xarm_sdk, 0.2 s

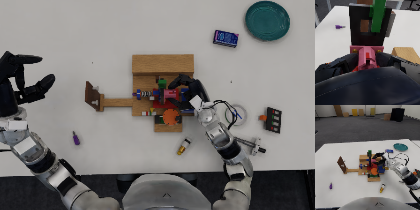R 345 -14 126, 2 95 -32, 100 1 7, 26, tips -20 63 119, -20 104 119, -53 46 56. L 318 261 391, 59 -79 -15, 47 18 87, 38, tips 9 60 125, 14 113 123, 51 52 62. Camera 147 23 832, 22 1 -98, 3 -100 0
right.set_servo_cartesian([345.2, -14.2, 126.1, 167.6, -70.8, 102.0])
right.set_gripper_position(235)
right.move_thumb(-19.6, 63.1, 119.2)
right.move_index(-20.0, 104.2, 118.9)
right.move_middle(-52.6, 46.4, 55.8)
left.set_servo_cartesian([317.8, 261.4, 391.2, 100.1, 28.4, 41.8])
left.set_gripper_position(343)
left.move_thumb(9.3, 59.9, 124.7)
left.move_index(14.3, 113.3, 122.9)
left.move_middle(50.8, 52.1, 61.7)

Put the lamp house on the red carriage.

right.set_servo_cartesian([343.8, -12.7, 122.0, 169.6, -70.4, 100.8])
right.set_gripper_position(385)
right.move_thumb(-19.9, 60.7, 119.5)
right.move_index(-20.7, 106.6, 119.3)
left.set_servo_cartesian([317.7, 261.3, 391.1, 100.2, 28.3, 41.8])
left.set_gripper_position(388)
left.move_thumb(9.2, 60.2, 124.7)
left.move_index(14.2, 112.9, 122.8)
